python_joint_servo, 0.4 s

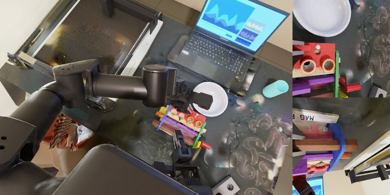R joints 10 -49 60 -119 47 30 -7, 284 -71 89, 75 51 -43, 50 0 87, 20. L joints -45 22 -70 -101 10 58 -42, 400 -63 135, 3 -51 -86, -100 -2 -3, 10. Camera 166 16 899, 24 13 -96, 49 -87 0
right.servo_j([0.171, -0.848, 1.053, -2.068, 0.821, 0.516, -0.124])
right.gripper.move(0.020)
left.servo_j([-0.778, 0.385, -1.217, -1.760, 0.177, 1.017, -0.736])
left.gripper.move(0.010)

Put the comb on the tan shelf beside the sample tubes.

right.servo_j([0.169, -0.848, 1.051, -2.069, 0.818, 0.516, -0.123])
right.gripper.move(0.036)
left.servo_j([-0.780, 0.384, -1.222, -1.760, 0.182, 1.020, -0.739])
left.gripper.move(0.024)
